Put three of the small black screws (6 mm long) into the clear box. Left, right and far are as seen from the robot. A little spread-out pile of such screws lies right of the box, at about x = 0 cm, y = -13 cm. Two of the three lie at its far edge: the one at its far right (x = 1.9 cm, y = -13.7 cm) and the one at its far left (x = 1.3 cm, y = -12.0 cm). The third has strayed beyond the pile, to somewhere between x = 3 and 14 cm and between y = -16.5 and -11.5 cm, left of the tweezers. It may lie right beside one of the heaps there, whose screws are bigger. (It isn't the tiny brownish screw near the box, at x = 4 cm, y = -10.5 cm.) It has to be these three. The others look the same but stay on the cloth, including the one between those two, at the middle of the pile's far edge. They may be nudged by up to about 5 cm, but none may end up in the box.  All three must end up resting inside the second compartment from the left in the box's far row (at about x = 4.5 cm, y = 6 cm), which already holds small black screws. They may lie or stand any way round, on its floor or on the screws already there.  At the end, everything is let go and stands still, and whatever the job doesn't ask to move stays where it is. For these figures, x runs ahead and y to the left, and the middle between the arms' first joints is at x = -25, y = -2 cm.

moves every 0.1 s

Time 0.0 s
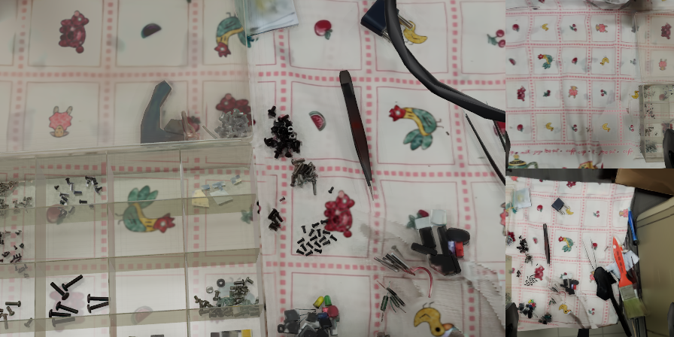C570 R549634318496588547600501506098 L412634312496590544600502506098

R492513501497500500460
R484526502494500500460
R480532502493501500460
R480532502493502499460
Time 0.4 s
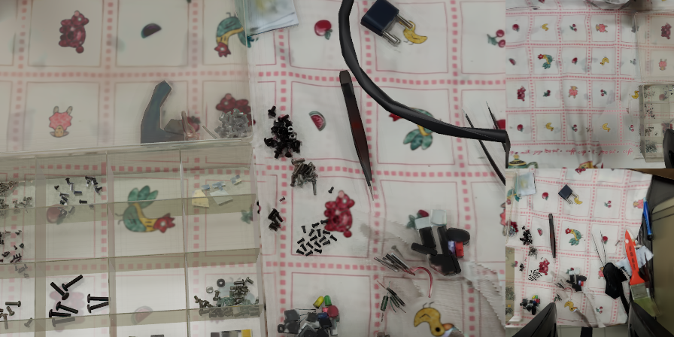C570 R544643319495591540600502509038 L412634312496590544600502506098

R480532502493503499463
R481531501493504499483
R481533502492504499500
R481535503491504499500
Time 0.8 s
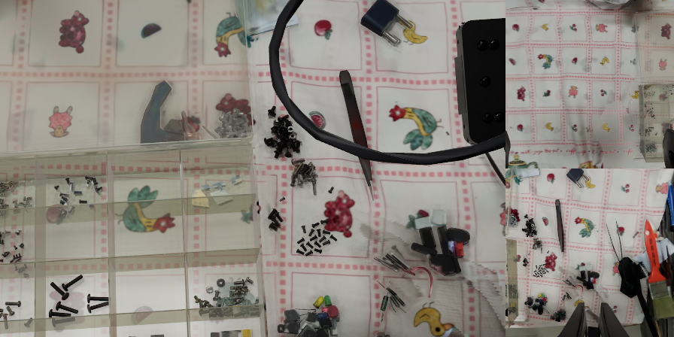C570 R536654319496595532600502509011 L412634312496590544600502506098

R482535503492504499500
R481535503492504499500
R480536503492504498500
R480535503492504498500
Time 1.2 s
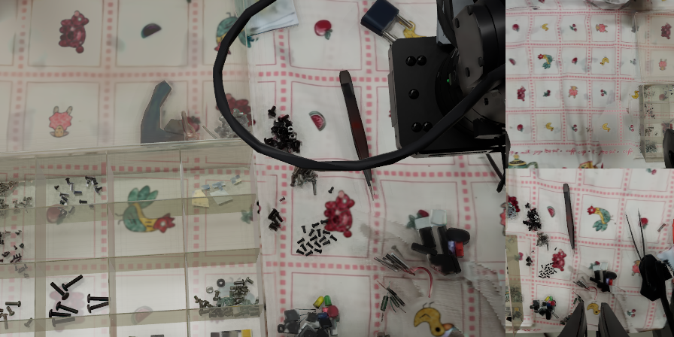C570 R529666319497597523600501509011 L412634312496590544600502506098

R480536502491504498500
R480535502492504499500
R481534502492503499500
R481536501492503499500
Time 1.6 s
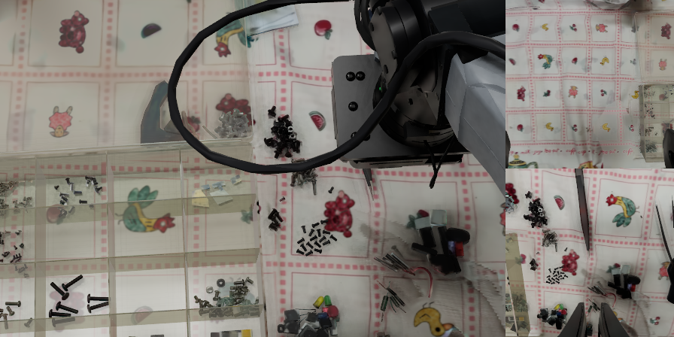C570 R522678320499599514600500507011 L412634312496590544600502506098

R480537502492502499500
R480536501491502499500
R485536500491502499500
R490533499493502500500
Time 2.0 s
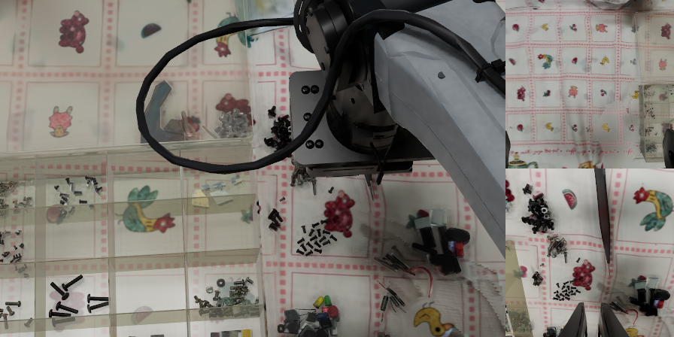C570 R517690321501600505600499507011 L412634312496590544600502506098

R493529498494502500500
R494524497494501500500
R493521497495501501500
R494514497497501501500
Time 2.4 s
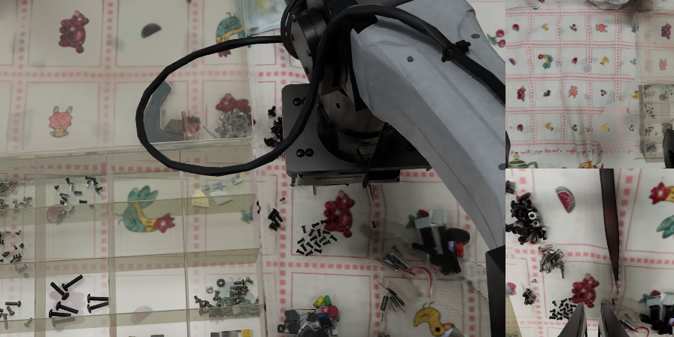C570 R516697321502600501600498505011 L412634312496590544600502506098

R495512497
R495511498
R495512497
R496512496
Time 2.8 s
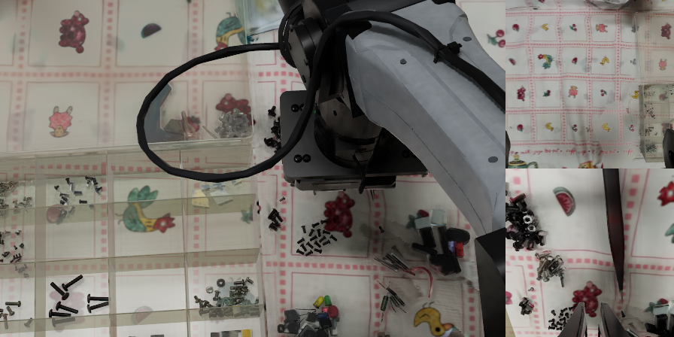C570 R516700321502600501600498505011 L412634312496590544600502506098

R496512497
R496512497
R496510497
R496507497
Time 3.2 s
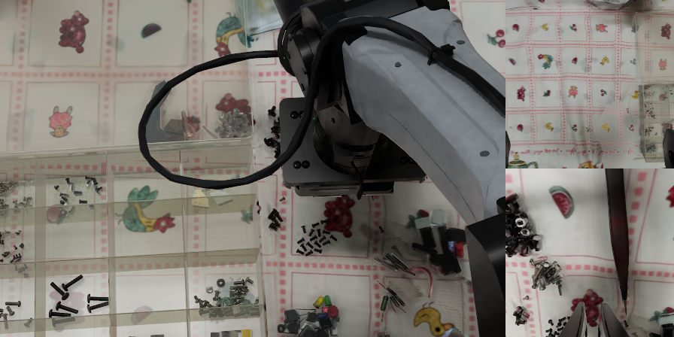C570 R516702321502600500600498505011 L412634312496590544600502506098

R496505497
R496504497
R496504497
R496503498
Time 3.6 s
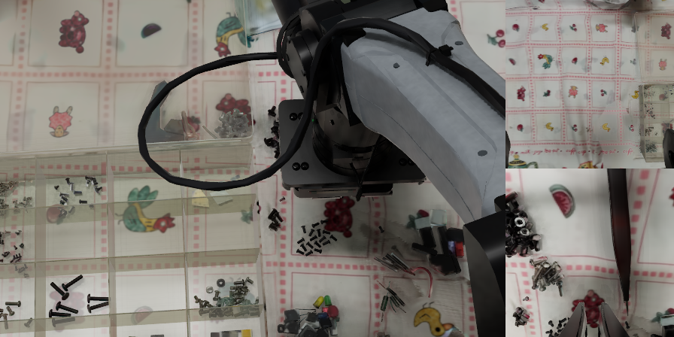C570 R516703320502600500600498505011 L412634312496590544600502506098

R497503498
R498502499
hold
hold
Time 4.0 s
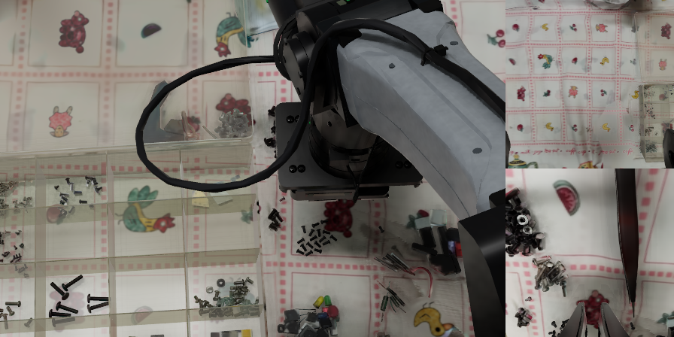C570 R515703320501600499600499505011 L412634312496590544600502506098

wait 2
R504497493500491500500
R508494487500483500500
R511491482500476500500
R511484485502475502500
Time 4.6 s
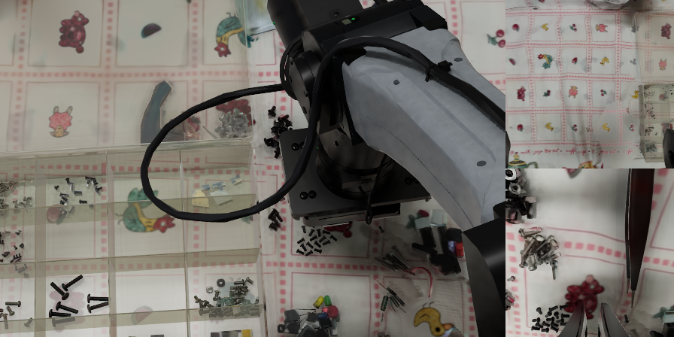C570 R517704315502600496598498518011 L412634312496590544600502506098

R508483491504479502500
R509488493503480502500
R511492493502481501500
R512494494502482501500
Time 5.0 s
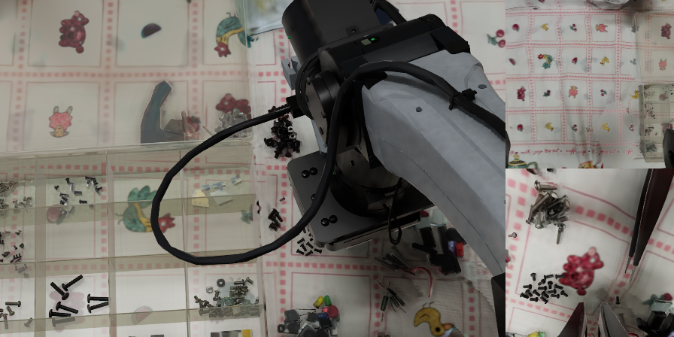C570 R519703312502600497593500537011 L412634312496590544600502506098

R510493497502486501500
R509494501502491501500
R508496503503495501500
R509498503503497501500
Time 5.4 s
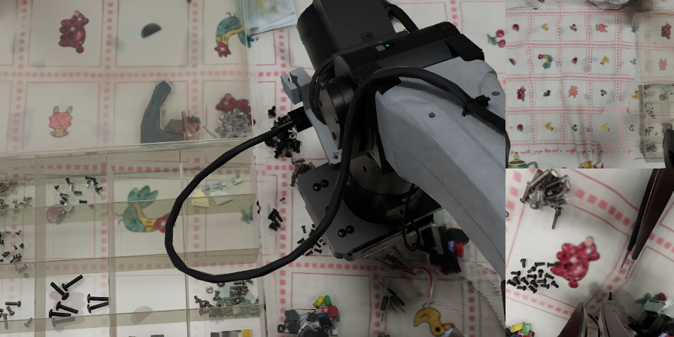C570 R521704311502600496589500545011 L412634312496590544600502506098

R509500503503498501500
R507497504
R505495503
R504494503
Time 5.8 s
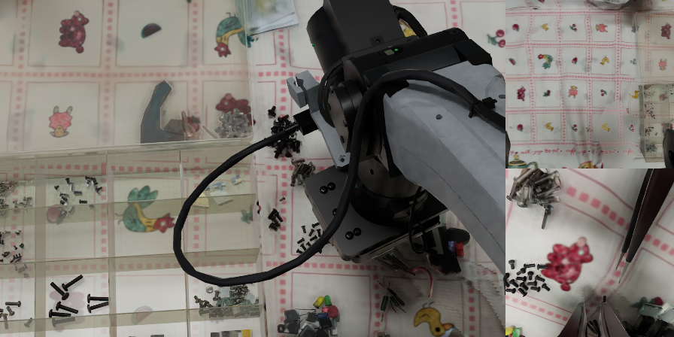C570 R522705311501600497589500546011 L412634312496590544600502506098

R504494503
R504494503
R504494503
R503495503
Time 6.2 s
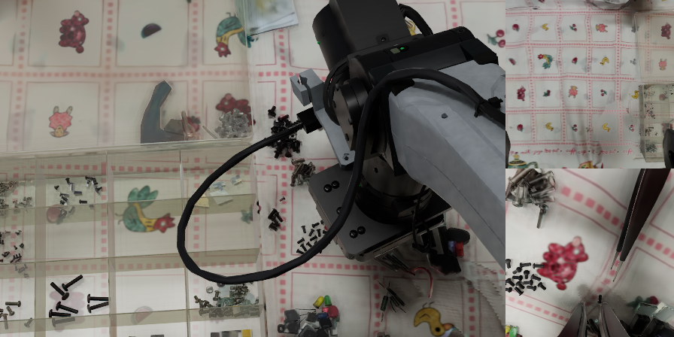C570 R523704312501600498589500546011 L412634312496590544600502506098

R501496502
R501497501
hold
hold
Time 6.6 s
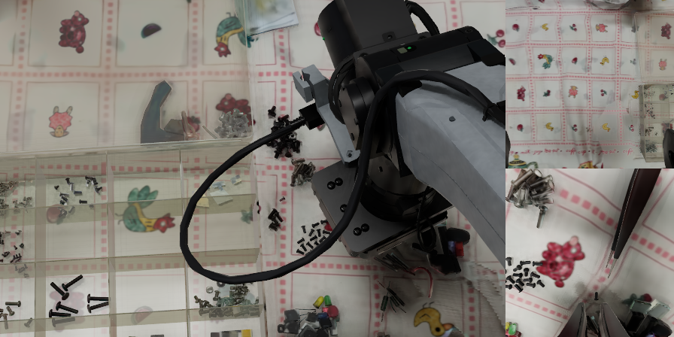C570 R523704312501600499589500546011 L412634312496590544600502506098

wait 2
R501504499
R502506500
R502509500
R502507500
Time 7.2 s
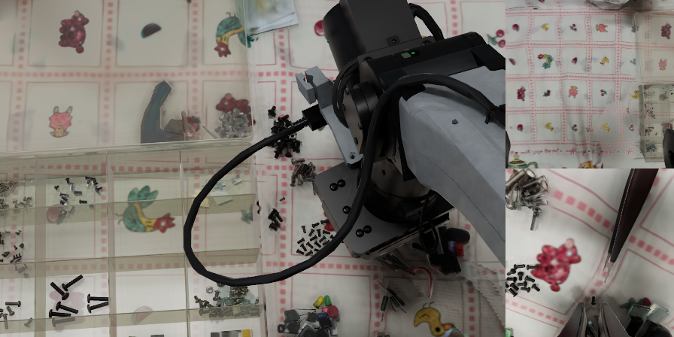C570 R523705312500600500589500546011 L412634312496590544600502506098

R501508499
R500510498
R500511498
R500510498
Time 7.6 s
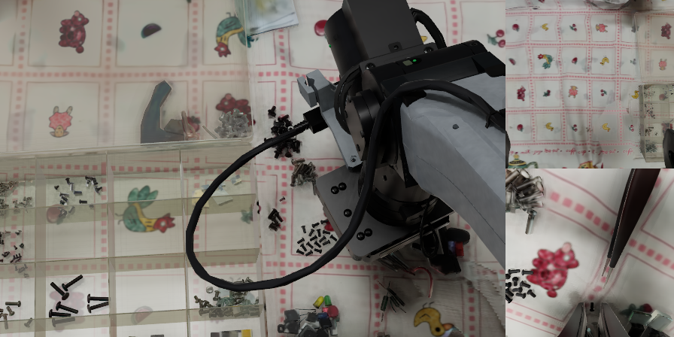C570 R523706313500600501589499546011 L412634312496590544600502506098

R500508498497500499500
R500507498497500499500
R500507498497500499500
R500507498497500499500
R500507498497500499500
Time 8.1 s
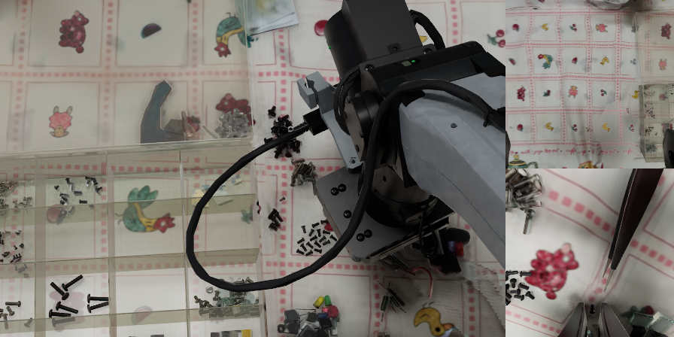C570 R524707312500600500589500546011 L412634312496590544600502506098

R500505499
R500503499
R500503500
R500503499499500500494
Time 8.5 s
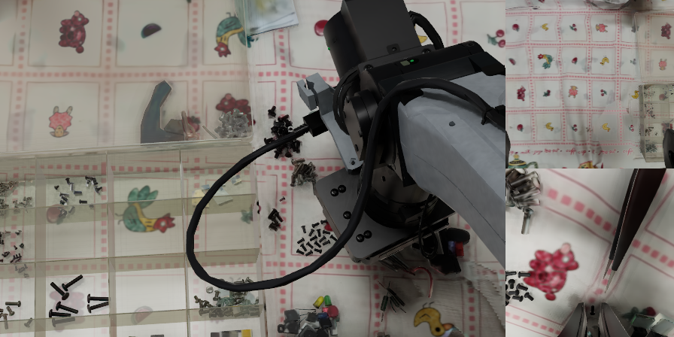C570 R524707312501600500589500546009 L412634312496590544600502506098

R500503499499500500494
R500503499
R500503499
R500503499
R500503499
R499497501501500500500
R498492503503500501500
R498482506507500502500
R497473510512500503500
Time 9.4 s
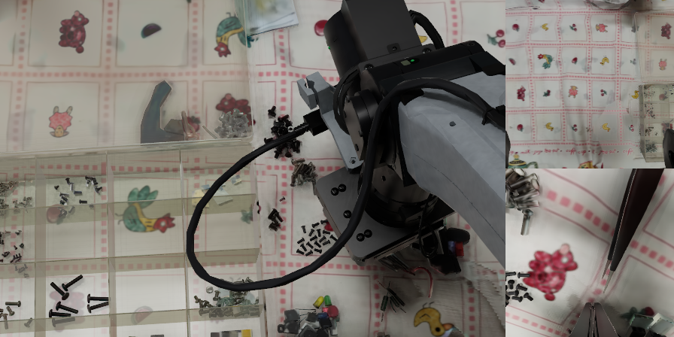C570 R524706313500600502589499546002 L412634312496590544600502506098

R497456508505500501500
R498445503495500499500
R497457508496500499500
R495476515503500501500
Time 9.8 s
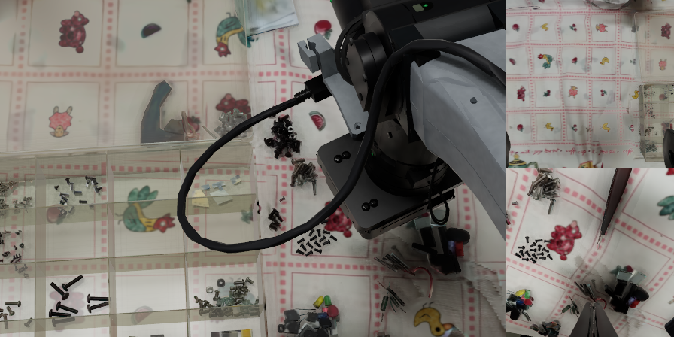C570 R523693313501600498589500546002 L412634312496590544600502506098

R498492507
R499494503
R498494503
R498493504
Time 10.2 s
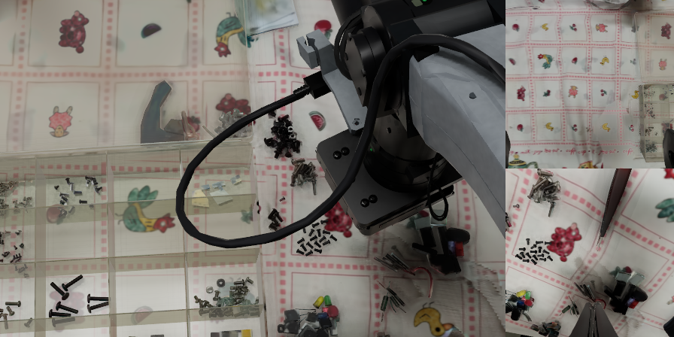C570 R523693314501600498589500546002 L412634312496590544600502506098

R498494504
R498495504
R499497501
R499498501
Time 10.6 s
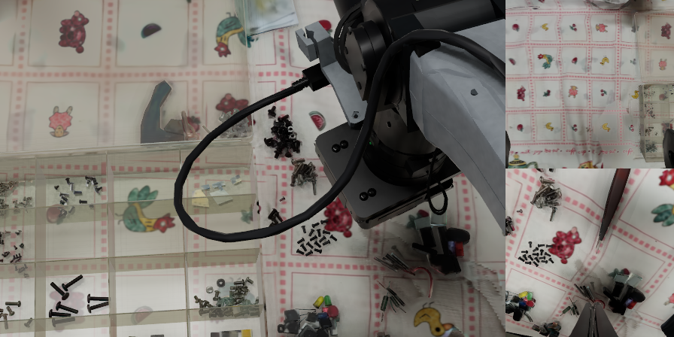C570 R523692314501600499589500546002 L412634312496590544600502506098

hold
hold
R487492502501492500500
R473486503501485500500
R473487504501485500500
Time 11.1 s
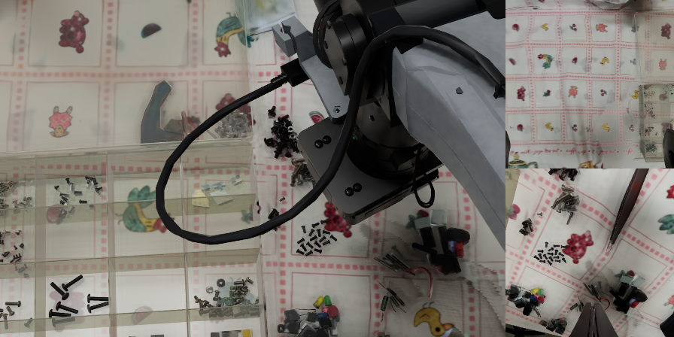C570 R518688315500600500585500552002 L412634312496590544600502506098

R469495504500482500500
R466500503498480499500
R471502502498482499500
R469503503499481499500
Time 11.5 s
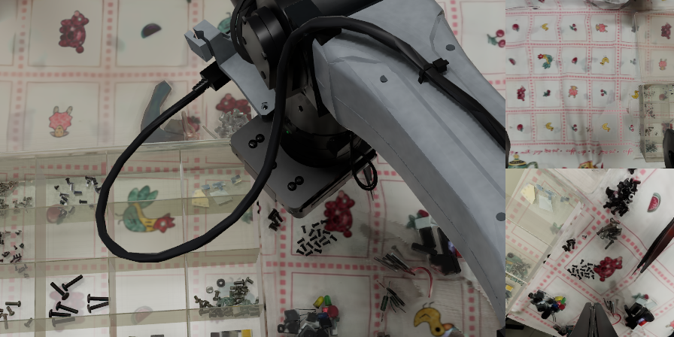C570 R508686316500600500574500567002 L412634312496590544600502506098

R466503503499479499500
R469504503499482499500
R468505502499481499500
R466504503499479499500
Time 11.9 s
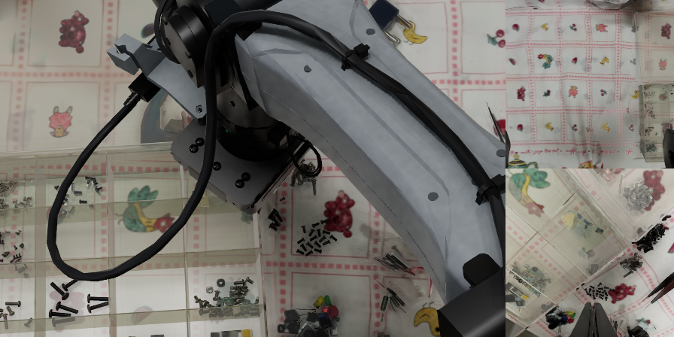C570 R497686317500600500560500580002 L412634312496590544600502506098

R470504502500482499500
R468505502499480499500
R465505503499479499500
R470505503499481499500
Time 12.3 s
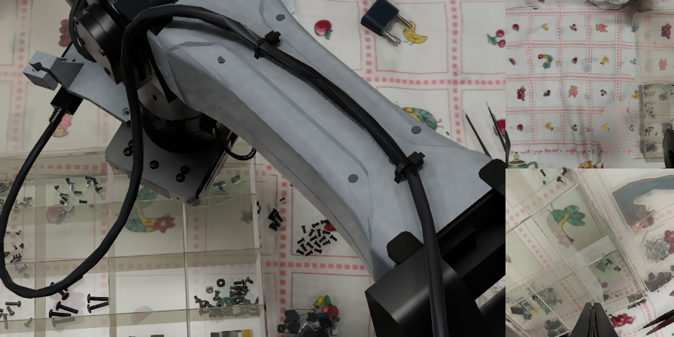C570 R485686319499600501543500590002 L412634312496590544600502506098

R468506501499480499500
R465505502499479499500
R469506502500481499500
R468507501499480499500
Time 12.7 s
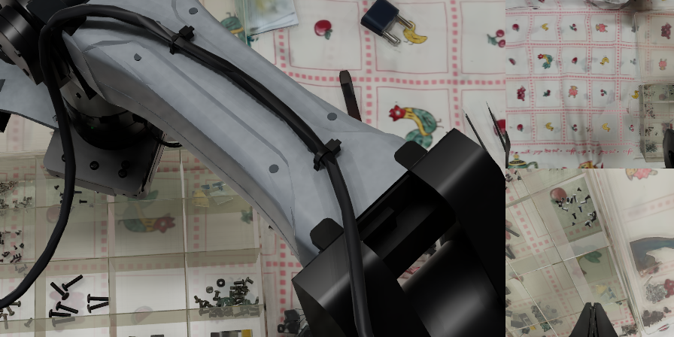C570 R474686319499600501525500597002 L412634312496590544600502506098

R466507502499478498500
R469507503500481499500
R473519500499479499500
R479526500499479498500
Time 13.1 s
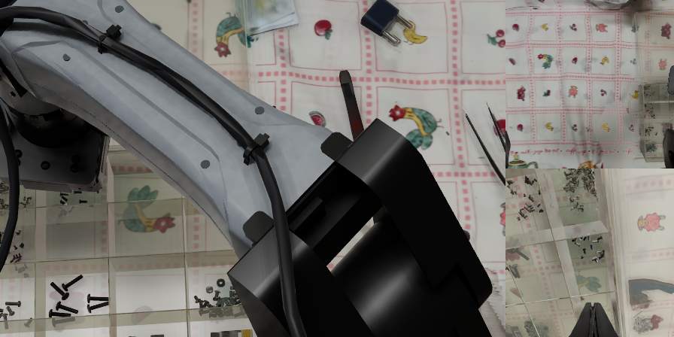C570 R464688320499600501506500600002 L412634312496590544600502506098

R483527500499481498500
R489528499499486498500
R494525499500492499500
R498525498500495499500
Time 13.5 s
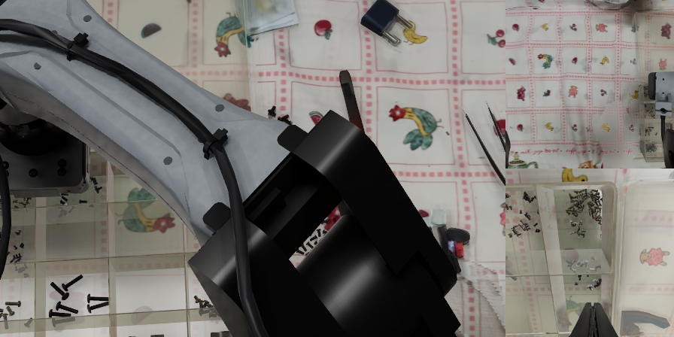C570 R460693321498600502494498600002 L412634312496590544600502506098

R503524494498497497500
R504523493497497496500
R503522494497498497500
R503524494497498496500
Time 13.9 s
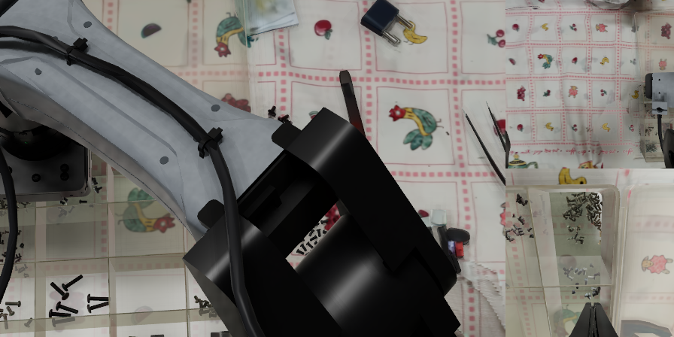C570 R460696321497600502493498600002 L412634311496590544600502506098

R504526493497498496500
R504526493497498496500
R504525492497498496500
R504523493497498496500
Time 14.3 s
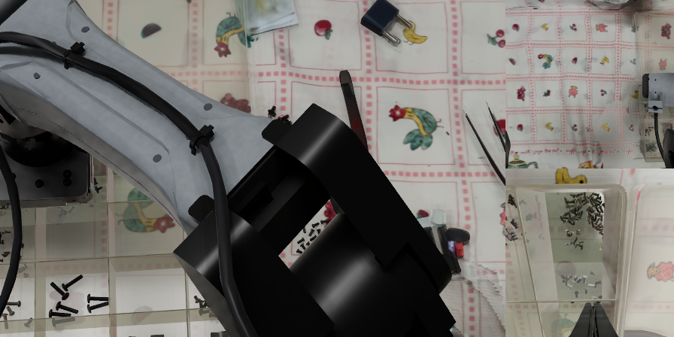C570 R460699321498600502493498600002 L412634311496590544600502506098

R504520493497498497500
R504518493497498497500
R504516492497498497500
R504515493498498497500
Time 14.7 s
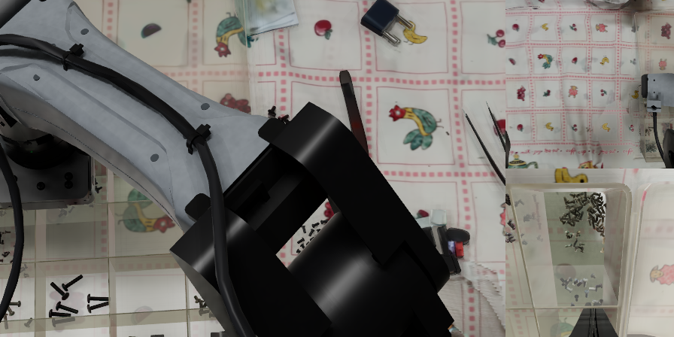C570 R460700321498600501493498600002 L412634311496590544600502506098

R504515493498499497500
R504514493498499497500
R503511494498499497500
R501508497
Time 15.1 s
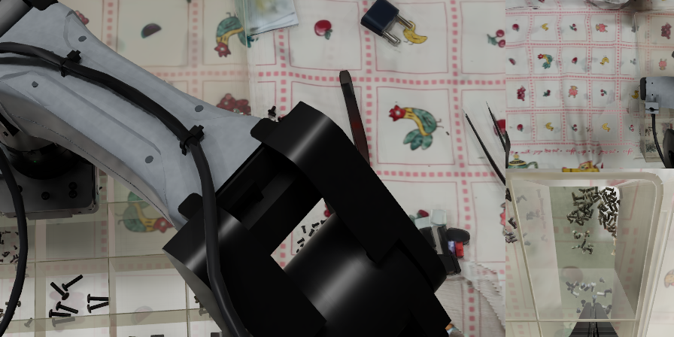C570 R461703320500600500492500600002 L412634311496590544600502506098

R501505498
R501502499
hold
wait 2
R501500501500500500506
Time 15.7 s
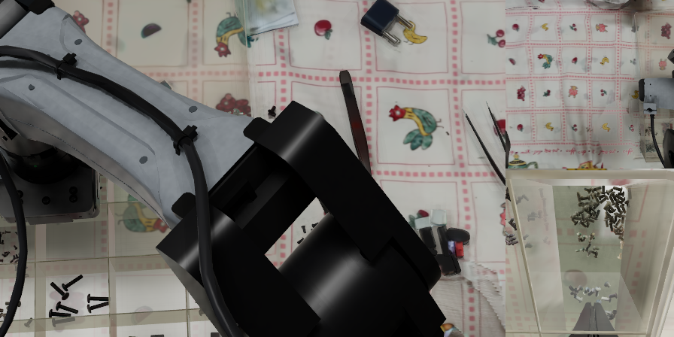C570 R461704319501600499492501600003 L412634311496590544600502506098

R501500501500500500506
R501500501500500500505
hold
hold
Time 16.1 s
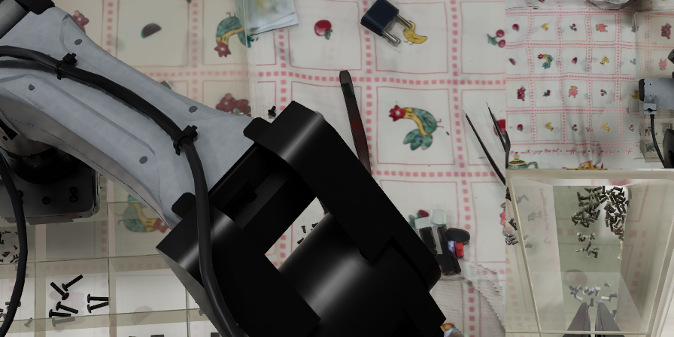C570 R461704319501600499492501600007 L412634311496590544600502506098

hold
R500494502501500501500
R499488502503500502500
R497477504505500504500
R496466505507500507500
R494453506509500509500
R493442507511500512500
R510451504508506509505
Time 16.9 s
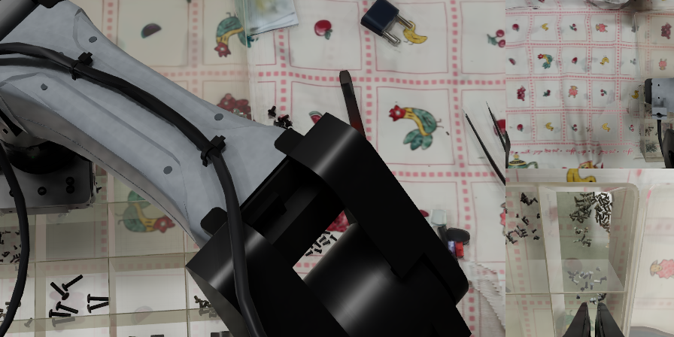C570 R460696320495600504492495600009 L412634311496590544600502506098

R527465500504512505505
R530478499502514502500
R536484501501518502500
R539484499501520502500
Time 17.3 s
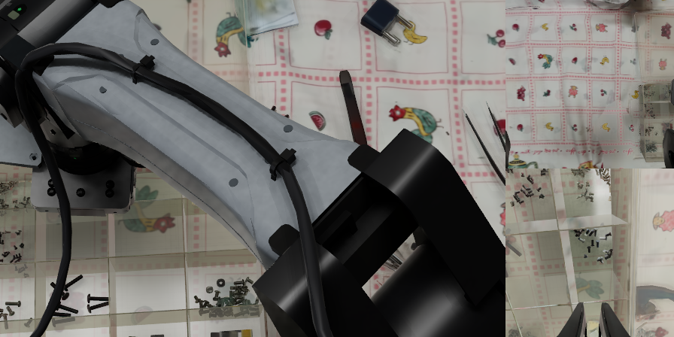C570 R470693318496600504502496600012 L412634311496590544600502506098

R534482499501518502500
R534481499502519502500
R537484497502521502500
R534485497502519502500
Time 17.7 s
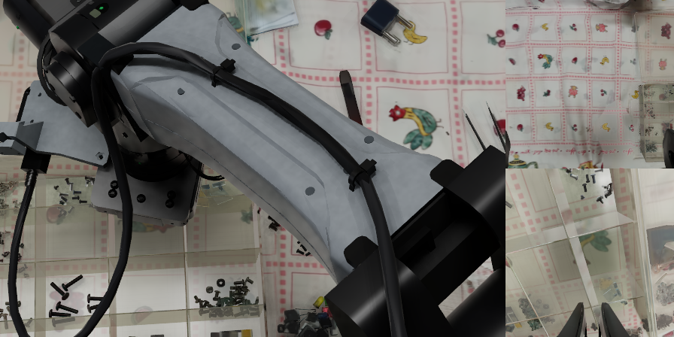C570 R482692316499600502519498598012 L412634311496590544600502506098

R535485498502520502500
R537486497502520502500
R533487498501518501500
R534489498502519501500
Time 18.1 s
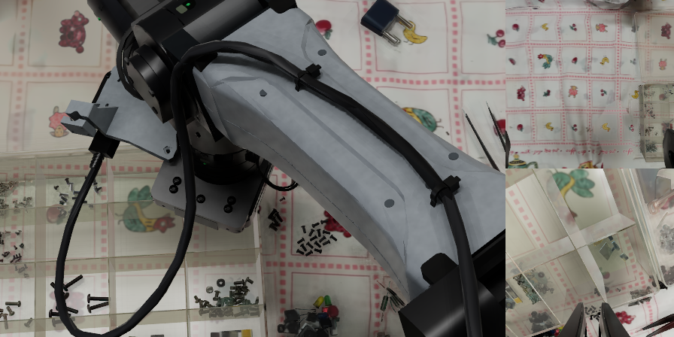C570 R494691315500600501536500593012 L412634311496590544600502506098

R537493495501520501500
R534494495501518501500
R522502499502517501500
R512509501502516501500
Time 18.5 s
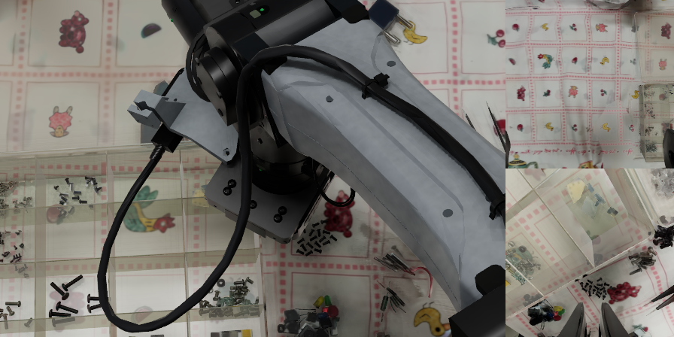C570 R503693313501600499550501587012 L412634311496590544600502506098

R510513500501515501500
R509511501501514500500
R507507502501512500500
R504506502501509500500
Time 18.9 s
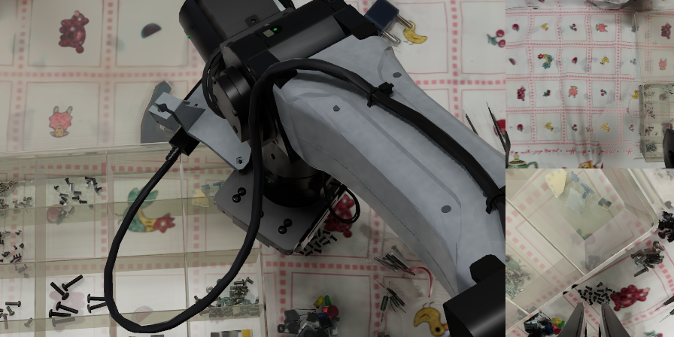C570 R505698313501600499558500581012 L412634311496590544600502506098

R504507502501507500500
R504508502500505500500
R504509502500504500500
R504508502500504500500
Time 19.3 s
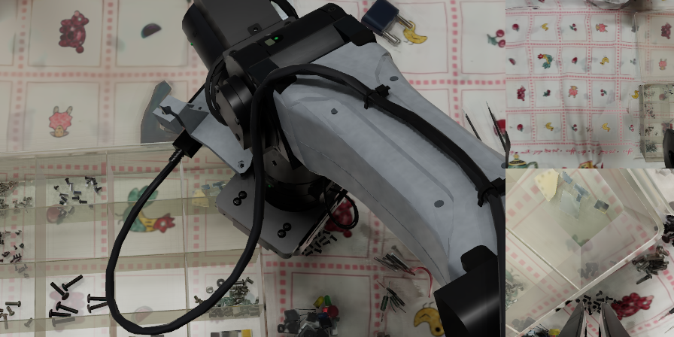C570 R505701313501600499560500580012 L412634311496590544600502506098

R504508501500504500500
R503505502500504500500
R503503502501503500500
R503500502501503500500
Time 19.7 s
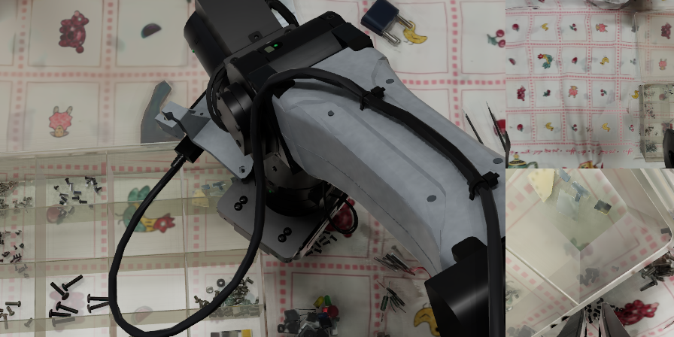C570 R506703313501600499560500580012 L412634311496590544600502506098

R503499502501503500500
R503498503501503500500
R503498503501503500500
R502498502501503500500
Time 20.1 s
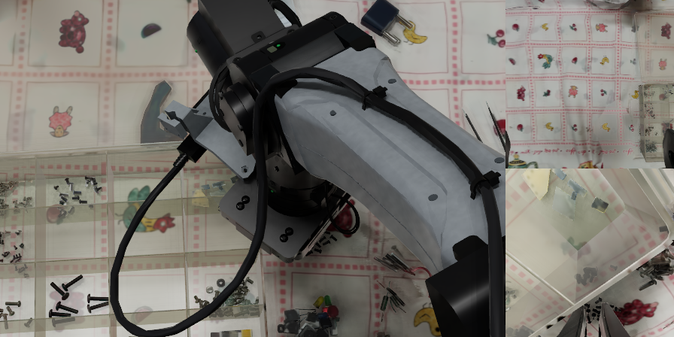C570 R506703313501600499561500579012 L412634311496590544600502506098

R501498502
R501498501
R500498501
hold
